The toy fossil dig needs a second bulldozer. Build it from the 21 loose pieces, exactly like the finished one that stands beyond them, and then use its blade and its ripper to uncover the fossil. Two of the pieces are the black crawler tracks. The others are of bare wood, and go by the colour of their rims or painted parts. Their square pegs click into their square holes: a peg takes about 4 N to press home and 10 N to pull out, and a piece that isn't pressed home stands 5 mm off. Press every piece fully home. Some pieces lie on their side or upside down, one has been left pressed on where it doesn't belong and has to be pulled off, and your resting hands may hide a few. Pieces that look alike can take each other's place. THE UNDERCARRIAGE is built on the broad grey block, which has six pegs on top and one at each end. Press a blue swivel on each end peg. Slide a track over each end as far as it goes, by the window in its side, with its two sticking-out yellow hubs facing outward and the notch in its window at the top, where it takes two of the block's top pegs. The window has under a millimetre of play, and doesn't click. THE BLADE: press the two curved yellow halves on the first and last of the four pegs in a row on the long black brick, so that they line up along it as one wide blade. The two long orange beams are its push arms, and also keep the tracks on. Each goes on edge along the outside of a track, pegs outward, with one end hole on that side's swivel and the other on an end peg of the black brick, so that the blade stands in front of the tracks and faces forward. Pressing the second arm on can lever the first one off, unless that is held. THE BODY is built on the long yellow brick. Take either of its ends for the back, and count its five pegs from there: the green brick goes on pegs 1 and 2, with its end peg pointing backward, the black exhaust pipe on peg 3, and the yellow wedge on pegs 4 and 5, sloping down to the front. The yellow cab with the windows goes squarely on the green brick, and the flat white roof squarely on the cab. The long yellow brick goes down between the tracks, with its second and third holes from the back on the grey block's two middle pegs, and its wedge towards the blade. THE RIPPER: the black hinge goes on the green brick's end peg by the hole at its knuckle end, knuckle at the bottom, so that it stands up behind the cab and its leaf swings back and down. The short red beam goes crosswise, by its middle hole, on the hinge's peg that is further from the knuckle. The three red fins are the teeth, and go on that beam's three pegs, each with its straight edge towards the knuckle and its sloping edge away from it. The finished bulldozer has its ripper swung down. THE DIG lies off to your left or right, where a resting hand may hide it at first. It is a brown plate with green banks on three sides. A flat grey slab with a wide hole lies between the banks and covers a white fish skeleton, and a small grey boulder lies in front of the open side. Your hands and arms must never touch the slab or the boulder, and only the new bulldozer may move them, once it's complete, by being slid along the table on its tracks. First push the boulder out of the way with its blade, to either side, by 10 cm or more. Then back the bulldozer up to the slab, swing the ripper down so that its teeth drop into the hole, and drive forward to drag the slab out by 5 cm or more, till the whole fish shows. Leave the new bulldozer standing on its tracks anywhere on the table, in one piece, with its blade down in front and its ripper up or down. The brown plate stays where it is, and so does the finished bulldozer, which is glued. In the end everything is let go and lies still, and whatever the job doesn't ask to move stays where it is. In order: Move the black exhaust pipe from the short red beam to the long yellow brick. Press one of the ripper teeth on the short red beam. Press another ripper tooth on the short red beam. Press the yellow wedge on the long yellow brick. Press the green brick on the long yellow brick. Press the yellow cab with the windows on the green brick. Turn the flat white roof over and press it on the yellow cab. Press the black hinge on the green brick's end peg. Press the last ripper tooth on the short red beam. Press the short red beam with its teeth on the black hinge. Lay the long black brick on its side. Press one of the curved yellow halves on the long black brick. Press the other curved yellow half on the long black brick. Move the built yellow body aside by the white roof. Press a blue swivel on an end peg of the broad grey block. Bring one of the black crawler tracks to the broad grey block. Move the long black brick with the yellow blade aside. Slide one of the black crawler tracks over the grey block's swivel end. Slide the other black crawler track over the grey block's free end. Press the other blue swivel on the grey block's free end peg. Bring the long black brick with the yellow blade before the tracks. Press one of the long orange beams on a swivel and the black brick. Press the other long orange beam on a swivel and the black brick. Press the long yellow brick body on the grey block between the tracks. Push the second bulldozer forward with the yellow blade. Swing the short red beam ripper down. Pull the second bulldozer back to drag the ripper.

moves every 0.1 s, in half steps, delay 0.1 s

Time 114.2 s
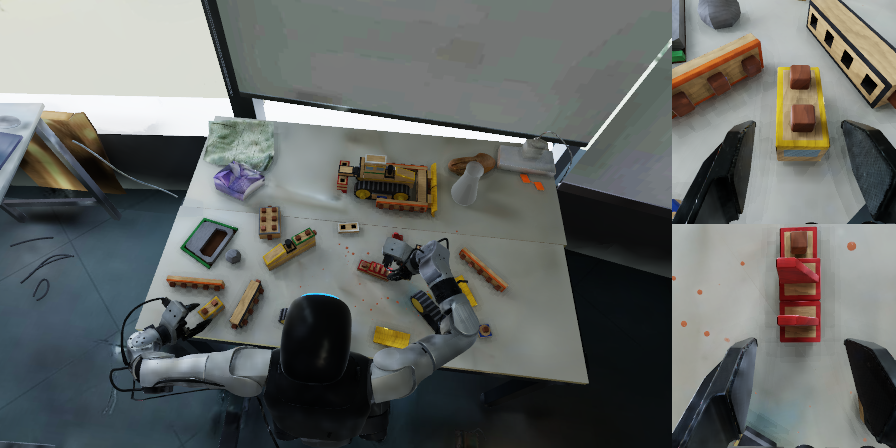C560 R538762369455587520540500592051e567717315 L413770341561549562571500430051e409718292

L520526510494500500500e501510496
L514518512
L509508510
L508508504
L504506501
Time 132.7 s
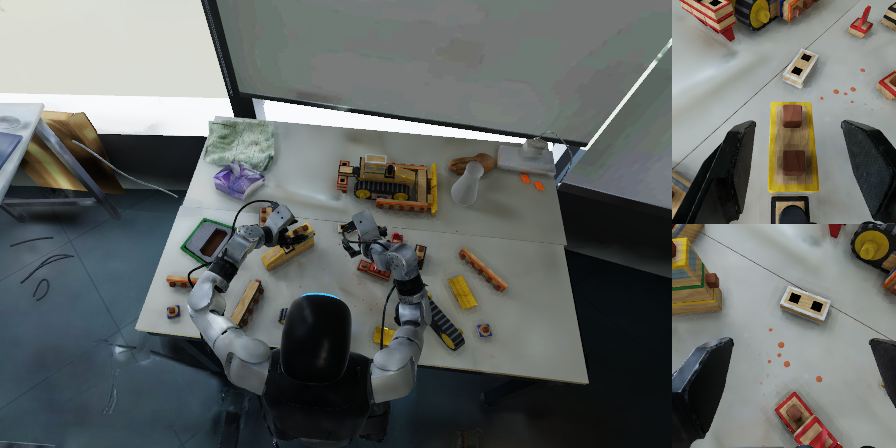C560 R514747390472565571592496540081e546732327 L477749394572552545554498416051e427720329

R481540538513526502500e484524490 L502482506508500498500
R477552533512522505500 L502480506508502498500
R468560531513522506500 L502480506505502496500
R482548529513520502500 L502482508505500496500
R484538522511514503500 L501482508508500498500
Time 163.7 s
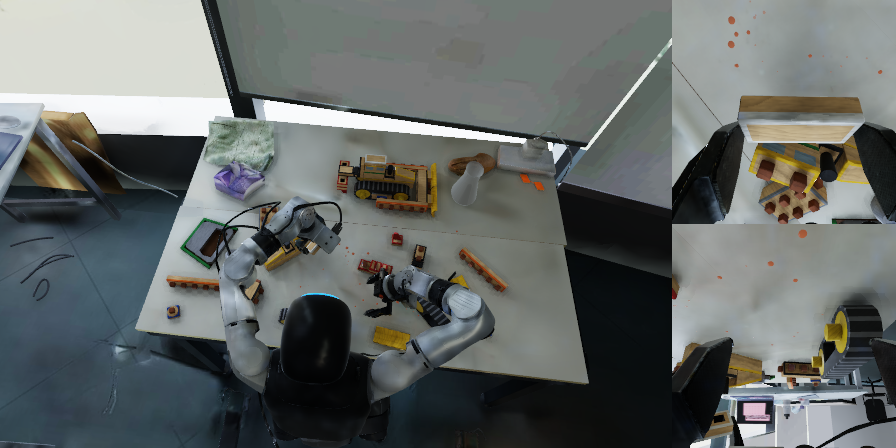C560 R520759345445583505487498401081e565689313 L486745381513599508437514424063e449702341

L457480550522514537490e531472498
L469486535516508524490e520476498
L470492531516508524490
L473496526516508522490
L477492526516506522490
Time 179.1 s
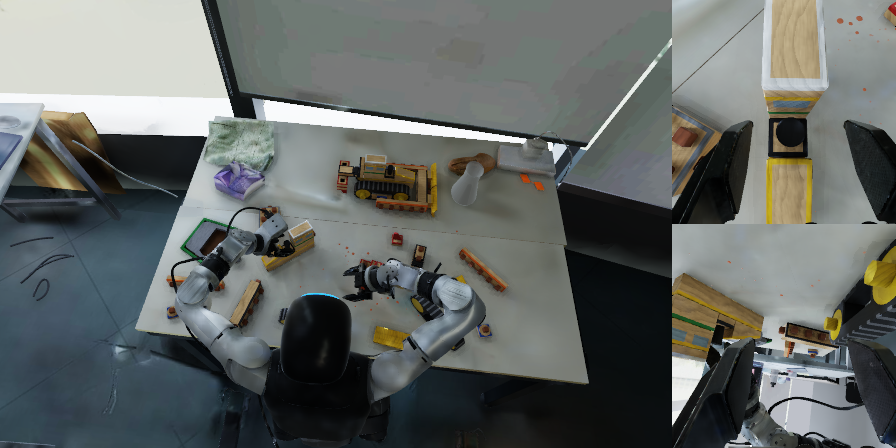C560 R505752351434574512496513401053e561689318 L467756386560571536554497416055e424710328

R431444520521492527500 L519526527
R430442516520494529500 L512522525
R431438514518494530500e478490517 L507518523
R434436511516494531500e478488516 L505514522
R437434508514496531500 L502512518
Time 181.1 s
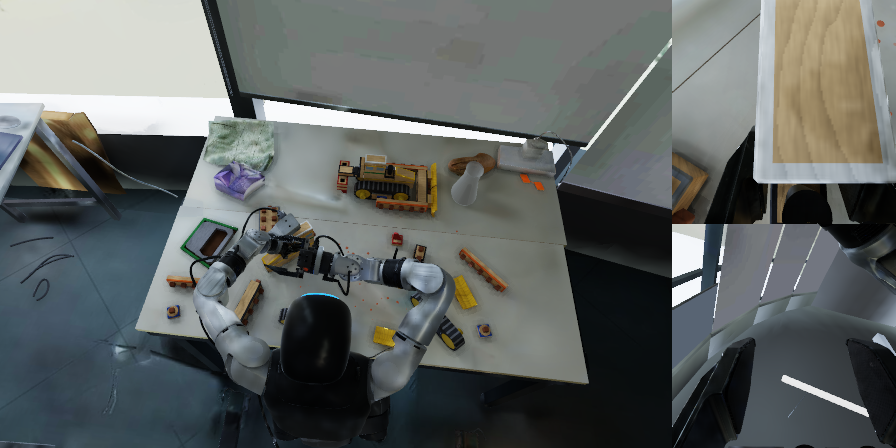C560 R462699351402490516481537409053e548689329 L474765392560571537555497416032e431716334

R500410494500502540500 L494498508
R501422496500502534500 L494496508
R504422494497500537500 L494498506
R511414496496502539500 L496498506
R512426498498500534500 L496498506
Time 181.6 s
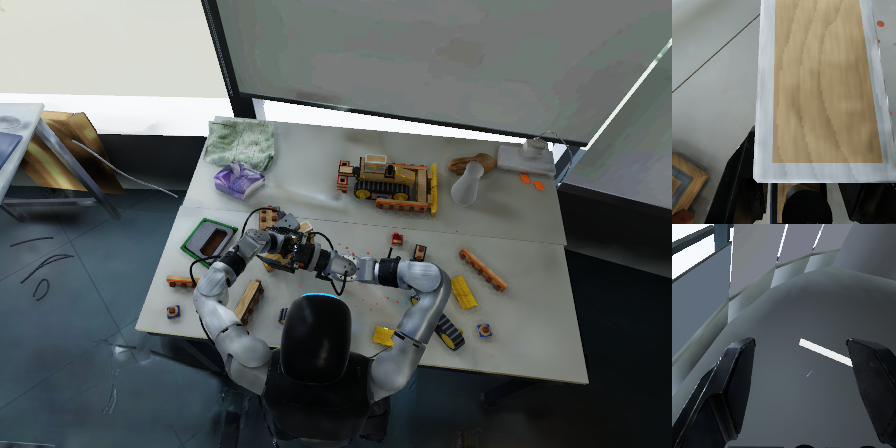C560 R461686350406470517473531409053e546689330 L474765392560571537555497416032e431716334

R519424500496502535500 L494498508
R526418502494502540500 L494498508
R523432501496502533500 L494498506
R530432501495502535500 L496496506
R538426507492504540500 L496496506
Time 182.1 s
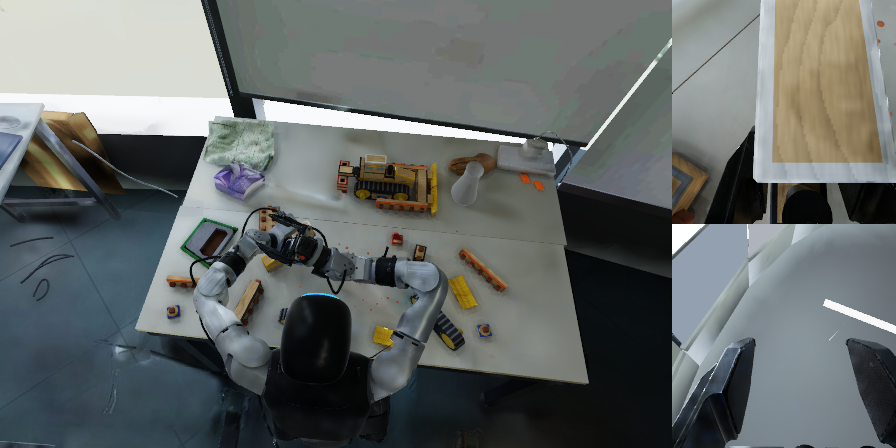C560 R464671349417447520466519408053e545690331 L474765392560571537555497416032e431716334

R549416509488502548500 L494498508
R556414509489502550500 L494498508
R563420513486504549500 L494498508
R568428516486504549500 L496496506
R574436520484502549500 L496496506
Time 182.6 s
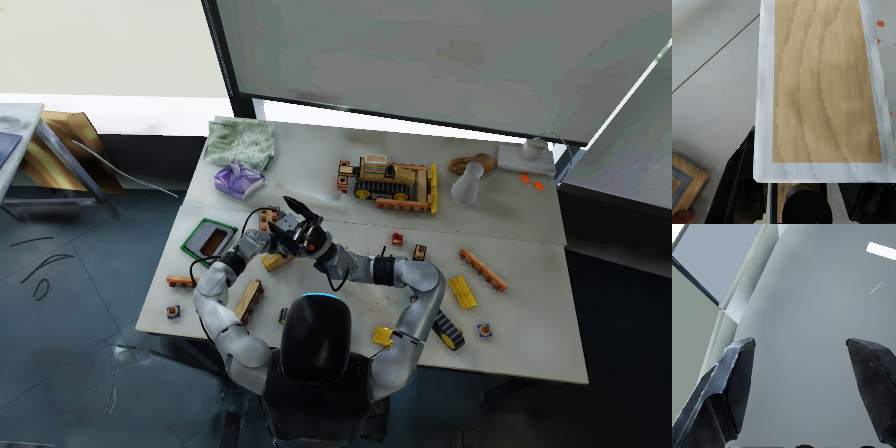C560 R474656352438427528461499408053e545692332 L474765392560571537555497416032e431716334

R578442521484502549500 L496496506
R576450522485502545500 L496496506
R569460518488502540500 L496498506
R558468517490502533500 L496496506
R538478509494502521500 L496498506
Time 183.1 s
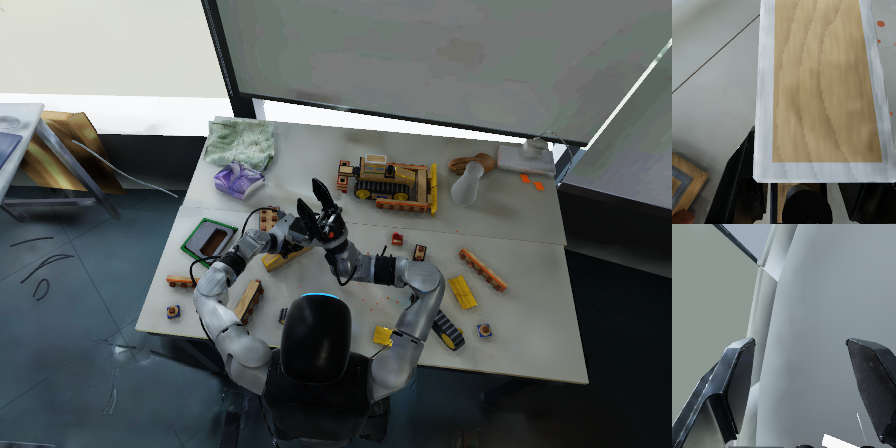C560 R488647356463415538463476410053e545693332 L474765392560571537555497416032e431716334

R532484509495502516500 L496498506
R530488509495502516500 L496496506
R532488509495502516500 L496496506
R530490507494502514500 L496498506
R525490507495500512500e505518503 L496498506
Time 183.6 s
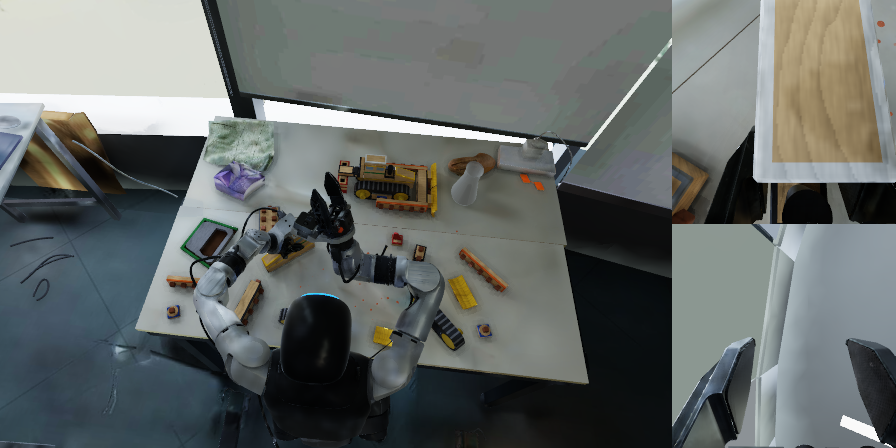C560 R493645359473414543465467412053e545694332 L474765392560571537555497416032e431716334

R525492505497500511500e505520503 L496496506
R521490500499500511500 L496498506
R519484494501500510500 L496498506
R515488495501500508500 L496496506
R511492496 L496496506
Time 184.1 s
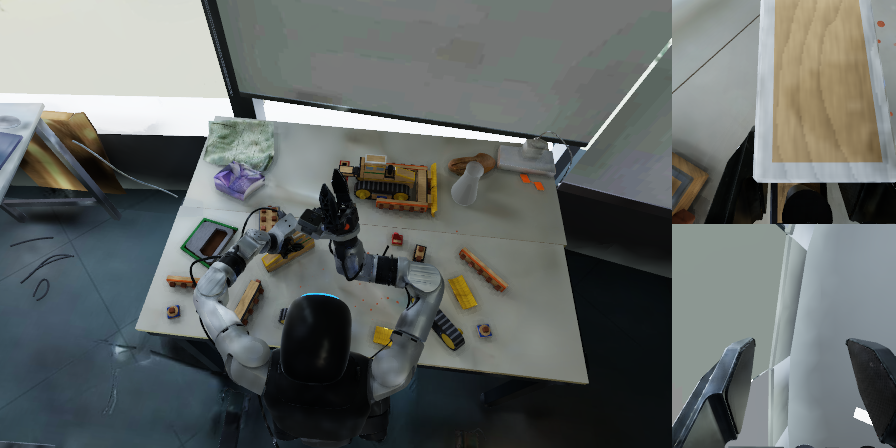C560 R497645361479414547467461414053e545697333 L474765392560571537555497416032e431716334

R508494498 L496496506
R505494496 L496498506
R505494496 L496498506
R505494496 L496498506
R505494496 L496498506
R505494496 L497498505
R505494496 L497498503
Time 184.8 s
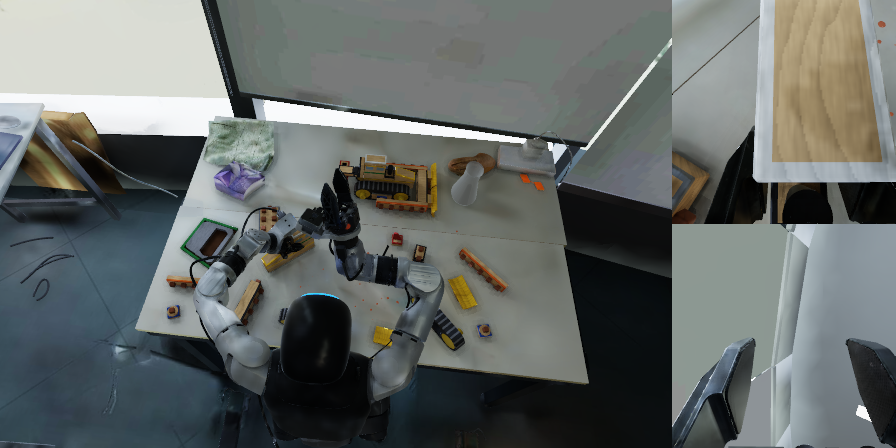C560 R498645361480414547468460414053e545697333 L474765392560570537555497416032e431716334

R505494496 L497498503
R505494496 L497498503
R505494496 L497498503
R505494496 L497498503
R505494496 L497498503
R503496497
R503496497
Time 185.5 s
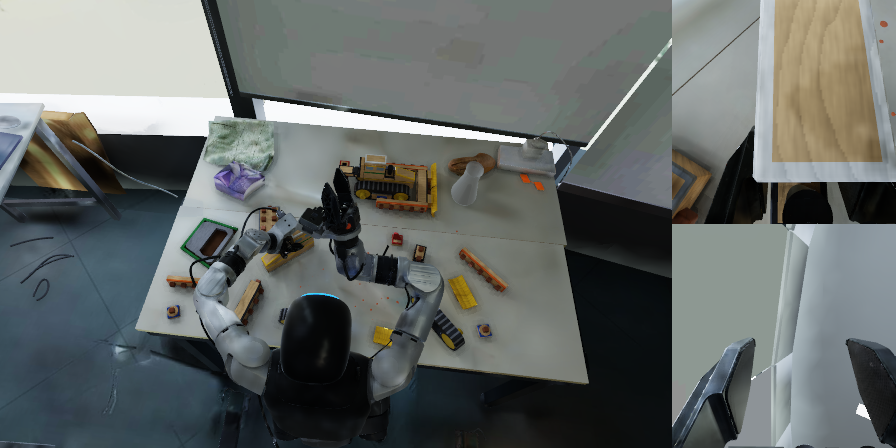C560 R498644361481414547468460414053e545697333 L474765392560570538555497417032e431716334

R503496497
R503496497
R503496497
R501498497
R501498497
R501496497
R501498497
hold
R501498497
hold
R530496509494502514500
R559496521486502530500
R579498529481502540500
R584504532480502542500
R557504521488500529500e502532506
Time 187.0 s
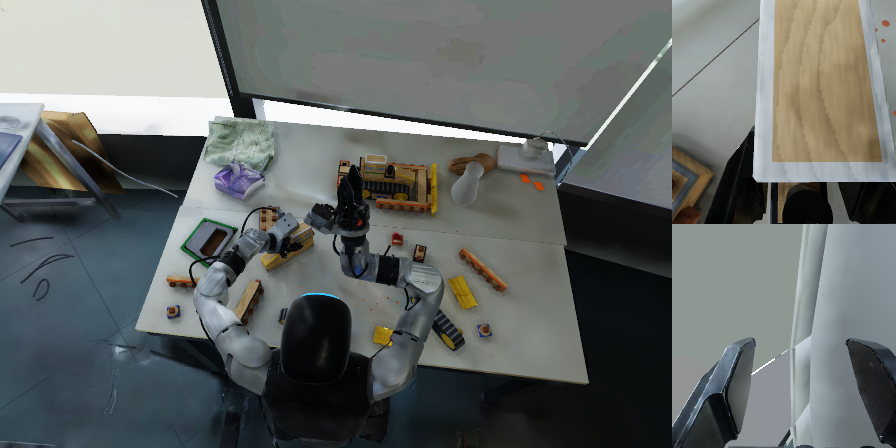C560 R507644364495416553475449418053e546699333 L474765392560570538555498417032e431716334

R558510523486500528500e502538506
R562512522485500532500
R549502509493502523500
R550512513490500526500
R559522521486500530500e499530503
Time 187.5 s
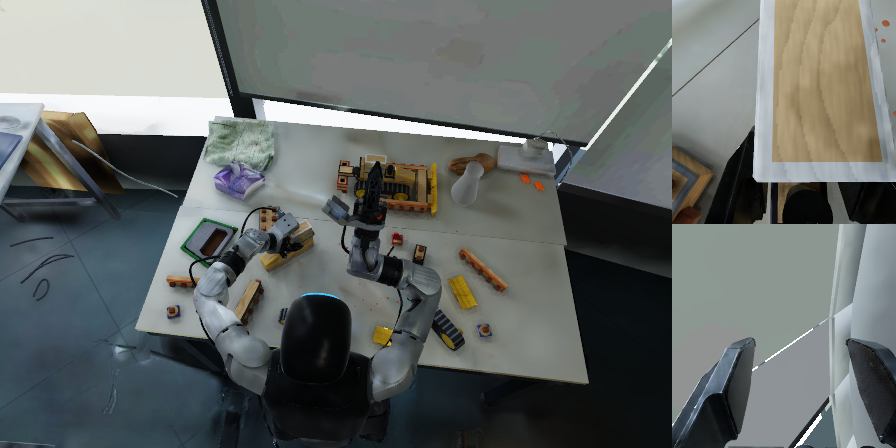C560 R519647370512423563487436424053e546704334 L474765392560570538555498417032e431716334

R550518518488500527500e497532503
R549522514490502526500
R553526514488502527500
R544528513488500523500
R545532515490500526500e494532500
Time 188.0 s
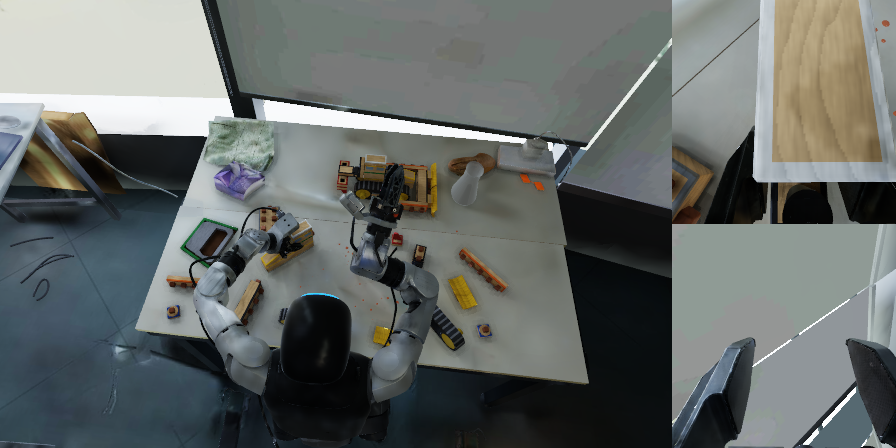C560 R531654375529436571502426433053e546710334 L474765392560570538556498417032e431716334

R550540519486500530500e492538501
R542530512489500525500
R542528507491500524500
R542542512488500527500
R535542512489500525500e489532497
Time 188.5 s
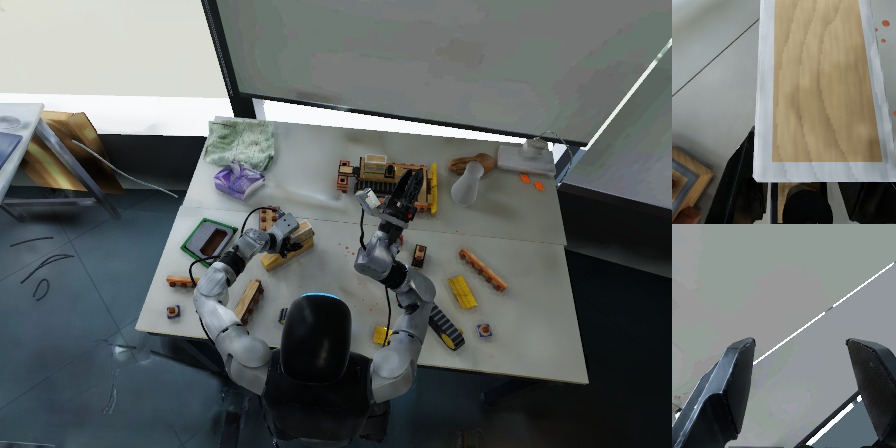C560 R541663379541452578518421442053e545716334 L474765392560570538556498417032e431716334

R535544512489500525500e485536499
R537548511488498527500
R533538506490500522500
R527544506488500523500
R528556510487498525500
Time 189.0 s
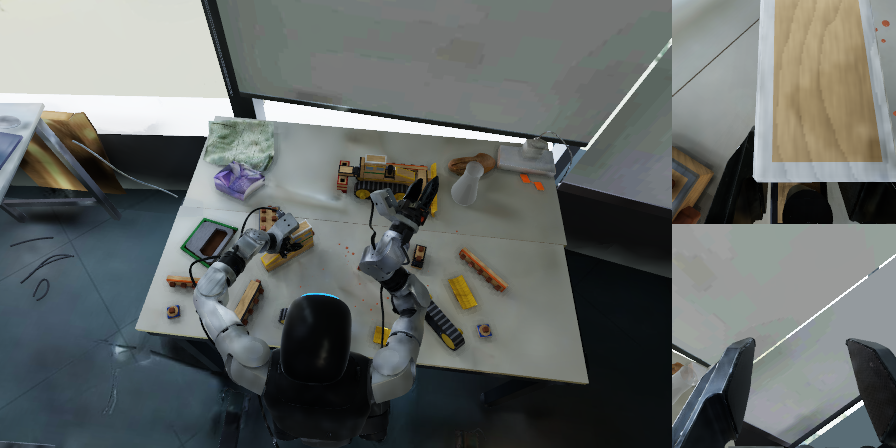C560 R550675383549471582535420450053e543723333 L474765392560570538556498417032e431716334

R525548507490500522500e482532495
R521554506489498525500e475536495
R518556505490498526500
R523542499492500521500
R515548501491498524500
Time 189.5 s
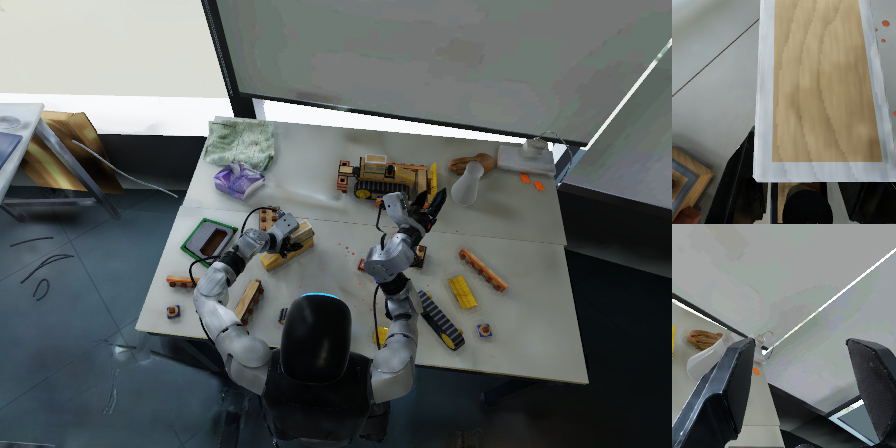C560 R557690385554491584552425459053e540729331 L474765392560570538556498417032e431716334

R516560503488498527500e480526492
R512554505490498522500e477526493
R511554501490498522500
R511556496490500522500
R502552499492498521500
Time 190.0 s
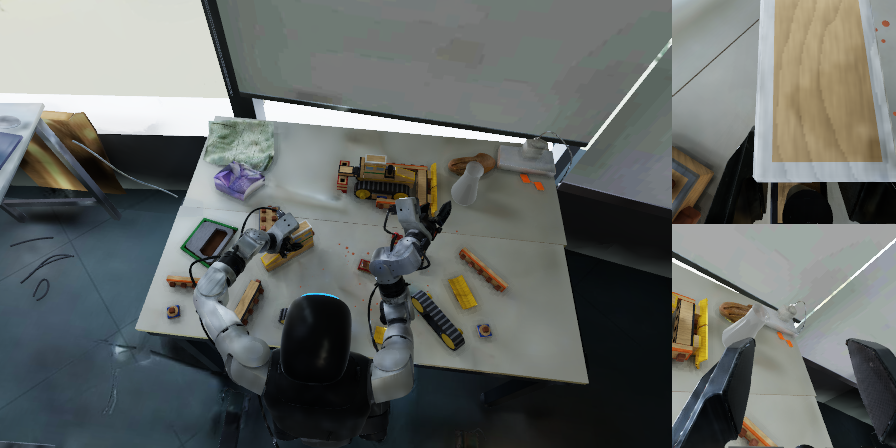C560 R562704385554511583567434465053e537734329 L474765392560570538556498417032e431716334

R499556498491498524500e474522492
R497562499490496526500e470522491
R497554499490496522500
R504548492493500519500
R494556494493498523500
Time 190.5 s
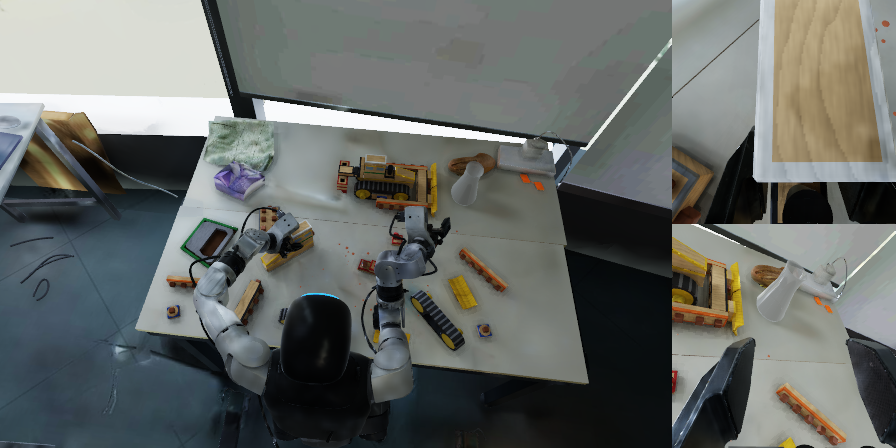C560 R565720384551531580580448470053e533739327 L474765392560570538556498417032e431716334

R488552495492496521500
R486552494493498523500e470512493
R486558494492498526500e465514490
R487550494492498521500
R496544489493500519500
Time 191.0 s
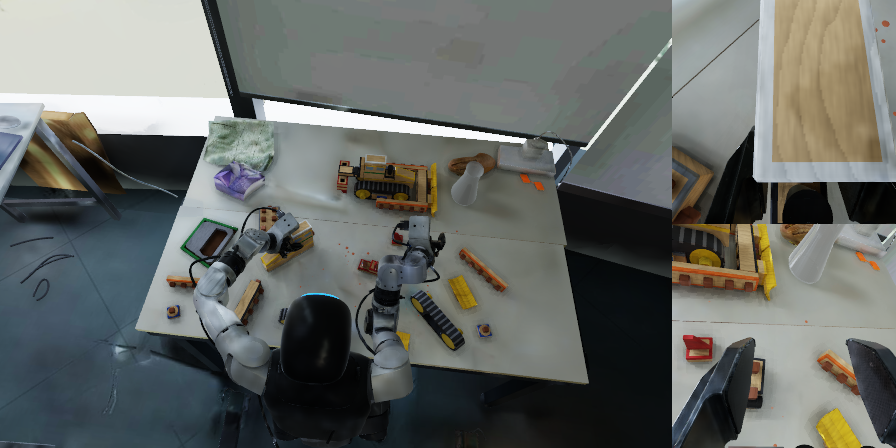C560 R564736382542549576590465473053e528742325 L474765392560570538556498417032e431716334

R484554490493498523500
R479548494494498521500
R475546493497498522500e474508492
R476542491497498522500e470506493
R478540490497498522500
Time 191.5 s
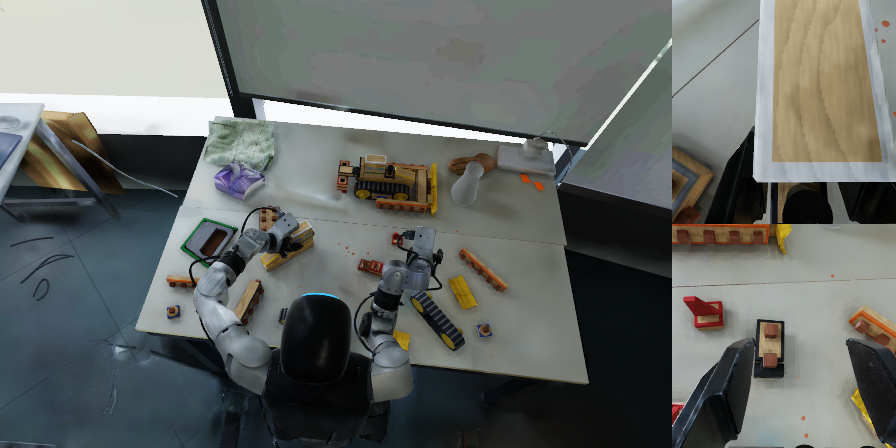C560 R562751378533563570594482471053e526744322 L474765392560570538556498417032e431716334

R491512497501498508500
R487508500502496506500
R482508504502496506500
R482510502502496508500e482498497
R482504504502496506500e481496500
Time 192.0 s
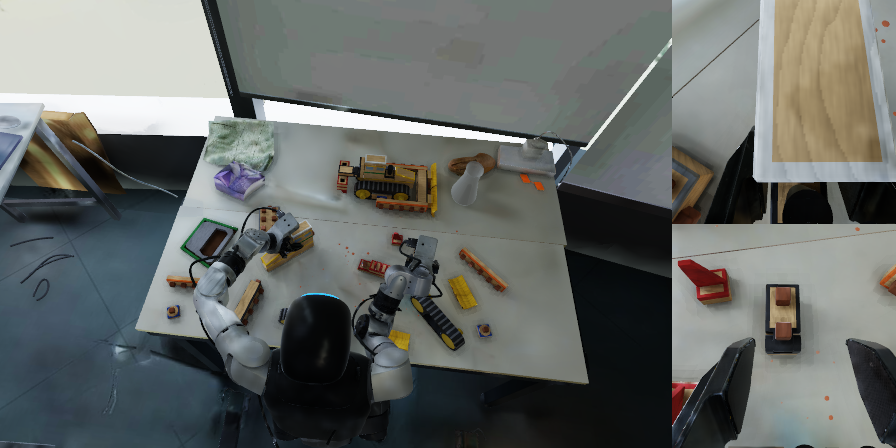C560 R561759375527570566595493469053e523745321 L474765392560570538556498417032e431716334

R487498506503494503500
R494490508504496499500
R490492507504494499500
R486492509504494501500
R486492509504494501500
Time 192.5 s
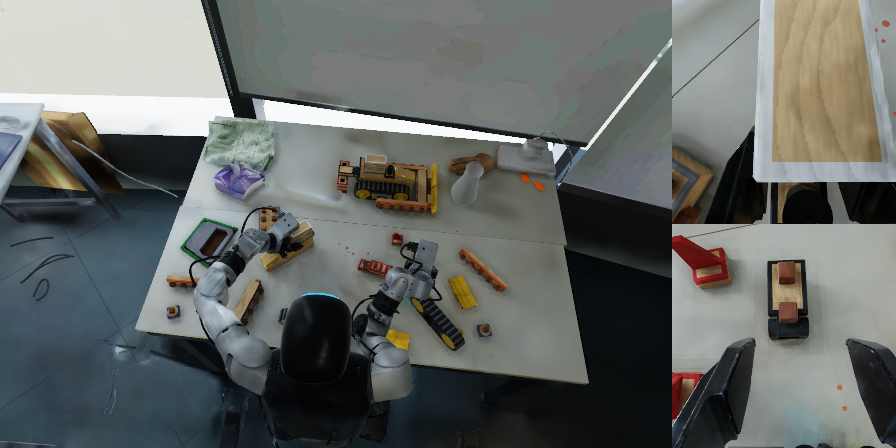C560 R560764373523574563595499467053e521745321 L474765392560570538556498417032e431716334

R487488513506494498500
R489484512507494496500e490496501
R490480514506494494500
R494476514508494491500
R499470515508494491500
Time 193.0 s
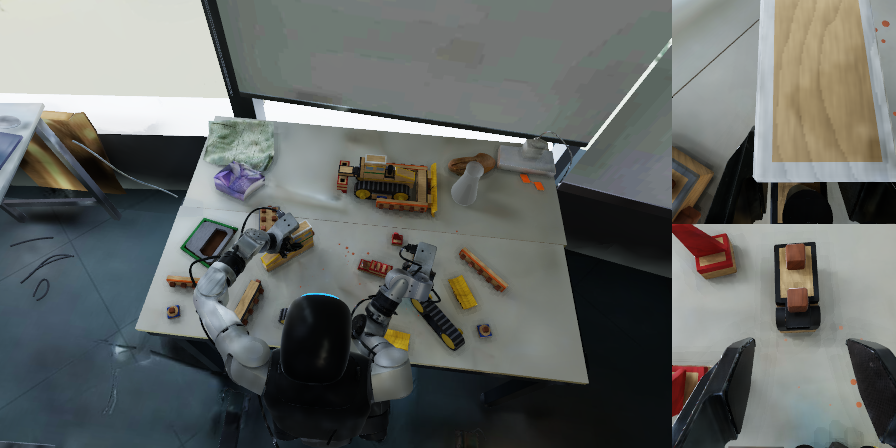C560 R558766373520575563595502467053e520745320 L474765392560570538556498417032e431716334

R496472514508494491500
R496472514508494491500
R494472514508494491500
R494472514508494491500
R494472514508494491500
R494472514508494491500
R494472514508494491500
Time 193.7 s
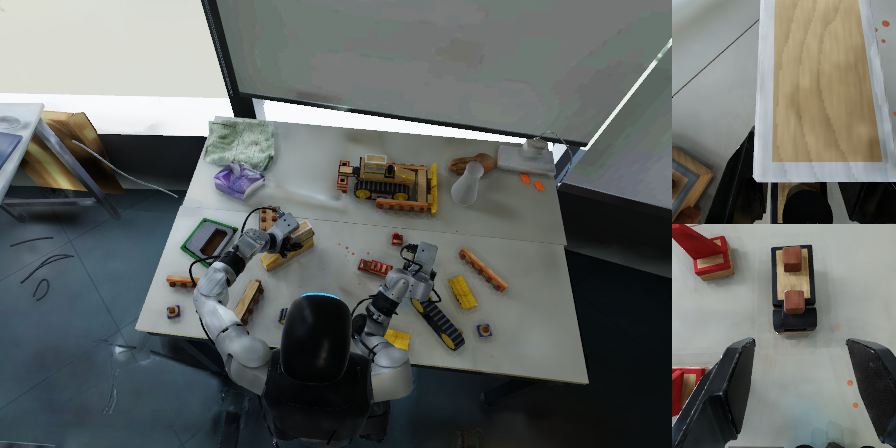C560 R559766373520575563595502467053e520745320 L474765392560570538556498417032e431716334

R495478512506494492500
R496486508504496494500
R499492504
R499496503
hold
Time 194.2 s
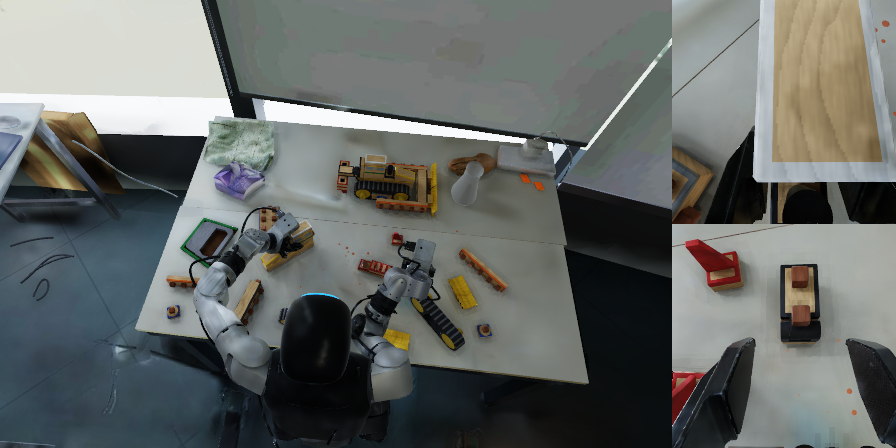C560 R558763374521572566595500470053e520745320 L474765392560570538556498417032e431716334

hold
hold
hold
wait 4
R508516518501498502500 L500484500
R514530537501496502500 L500470500
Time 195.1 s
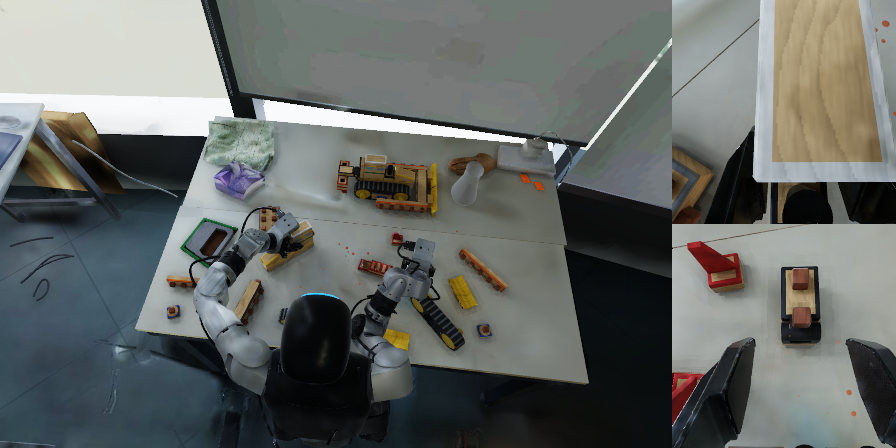C560 R558762375522572566595499470053e520745321 L473765393560570538556498417032e431715334

R512540544499496504500 L505450490496512495490
R507540540 L516438478492526488490
R506536532 L521436462489534485490
R507530529 L520440452489534485490
R507518521 L512460460491524490490
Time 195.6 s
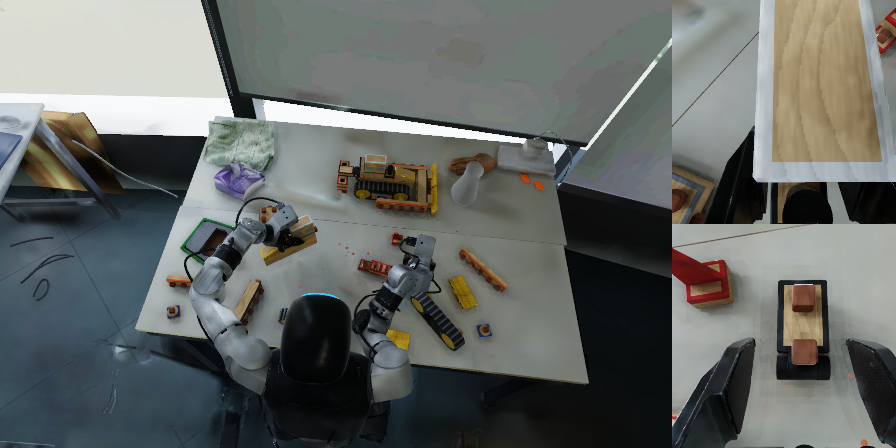C560 R561770382520572566596500471053e522744322 L476752389569567527543492410032e430710333

R503512516 L523462453493524490490
R502508514 L530460444492526488490
R502506512 L528460445492524488490
R503504510 L533458441489526487490
R502502508 L532462443489526487490
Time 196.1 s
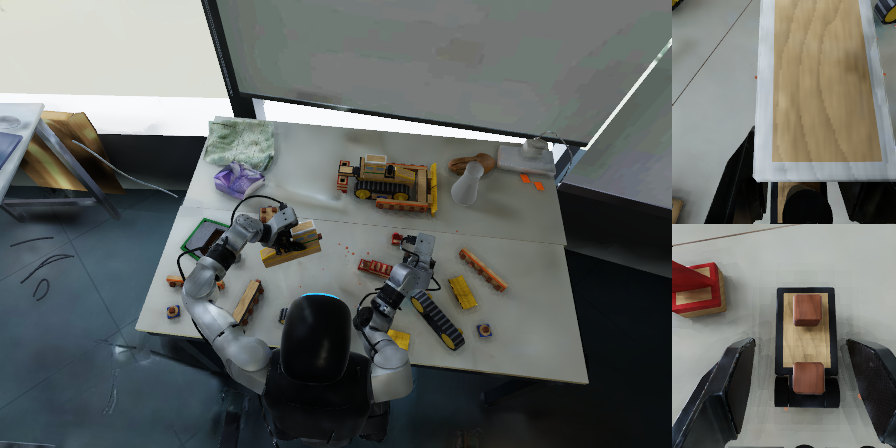C560 R561774385520573566596500472053e523743323 L480743379577563511526485404032e428706331

R502500508 L528464445489524487490
R502498508 L520478464493516492490
R502496506 L515482470495514491490
R501496504 L516484472495516491490
R501496504 L517482469494518489490
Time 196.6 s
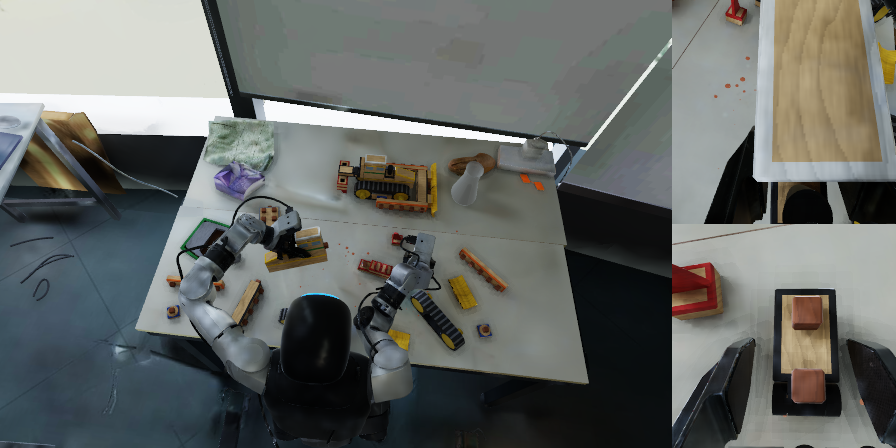C560 R562774385520573566596500472053e523743324 L484738371581559497511480403032e427704330

R501496504 L515484474493514492490
R499496504 L515486476495512491490
R501496504 L513488481496510493490
R499496504500500500460 L513490481495514491490
R499496504501500502460 L511490482493518490490
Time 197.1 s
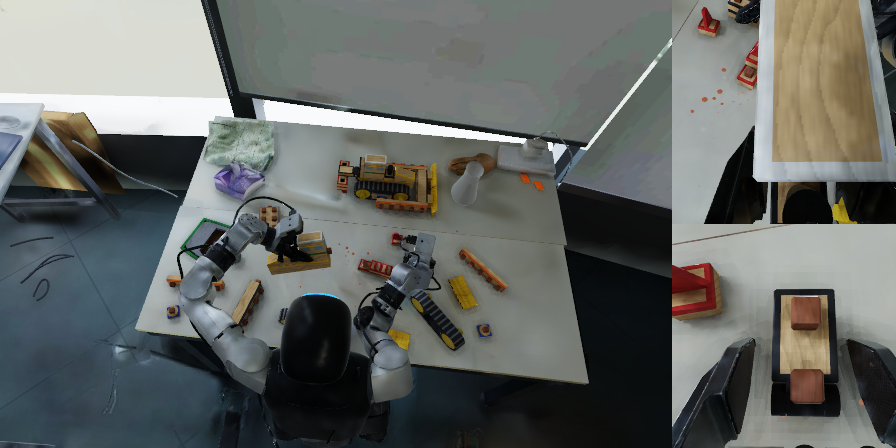C560 R562774385520573566596500471047e523743324 L486735366583555488501477403032e427704331

R501494504502500499460 L511490482492522488490
R501496502502500499469 L506494487493518492490
R501496502502500499469 L502498493496510495490
R501496502503500501469
R501496502
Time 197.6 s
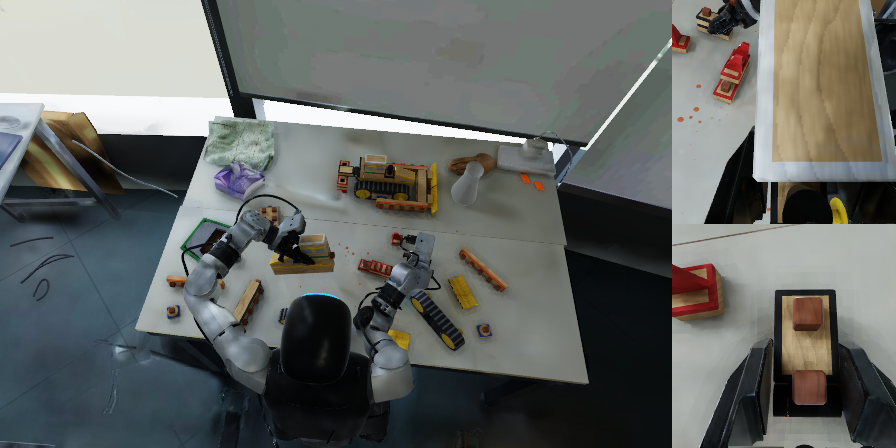C560 R562774385520573566596500472031e523743324 L488733363583550476488474404032e429705332

R501496502
R503496501
R503496501
R503496501
R503496501
R503496501
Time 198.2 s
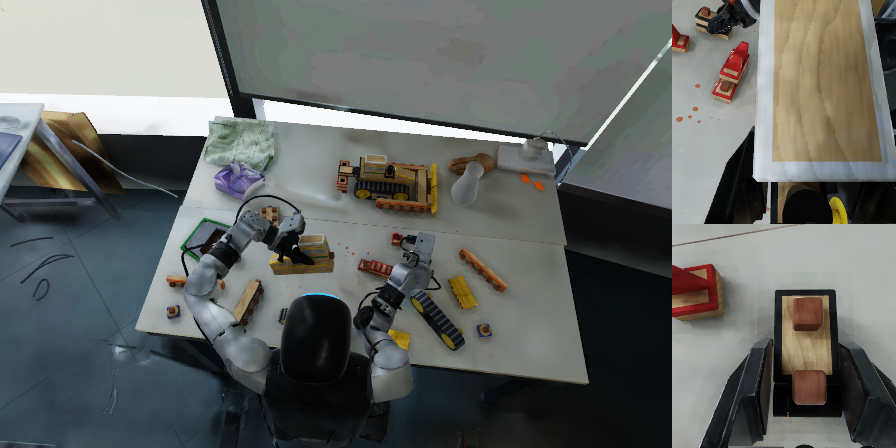C560 R562774385520572566596500471031e523743324 L488733363584549476488474404032e429705332

R503496501
R501496502
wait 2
R501484502
R501468502
R498460501506490506490
R496460499514480512490
R489460497523472518490
R480462498524470522490
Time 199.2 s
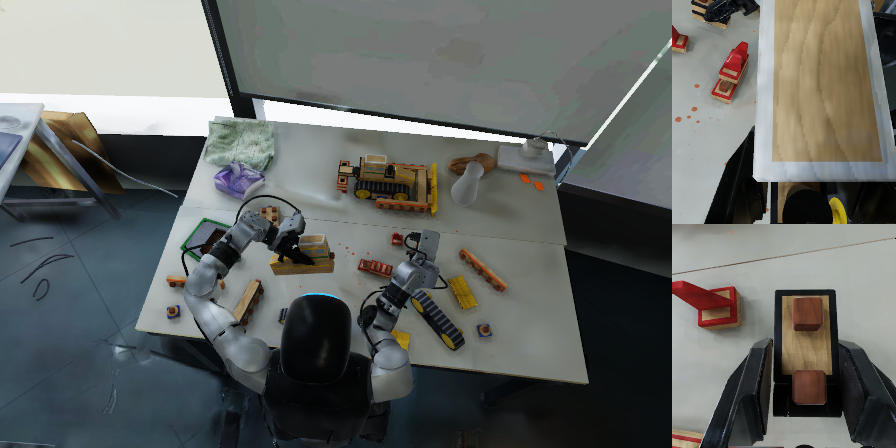C560 R561767386510569572597508478031e526742324 L488733363584549476488474404032e429705332

R473456500526468521490
R470452499526470521490
R465452495526470523490
R462452493526470523490
R460452492524470524490e532514481
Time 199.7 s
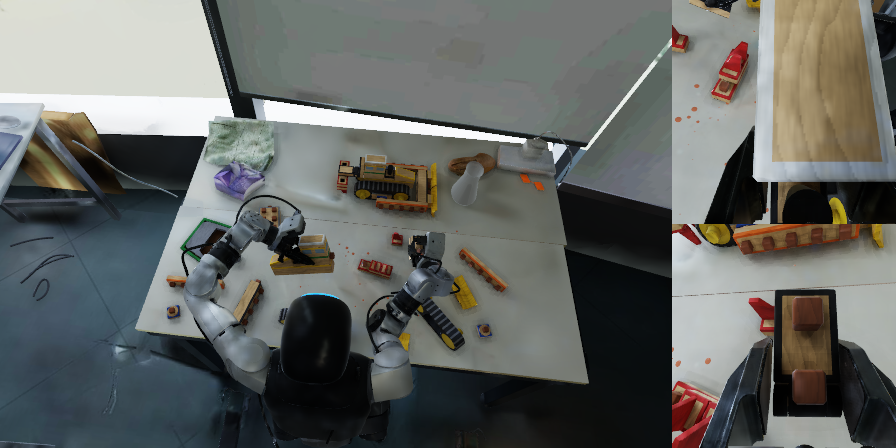C560 R556759385486555582597524501031e531744322 L488733363584549476488474404032e429705332

R459452490524470524490e534514481
R451448491525468526490
R441448492528466527490
R448450489525470526490
R448452487525470526490
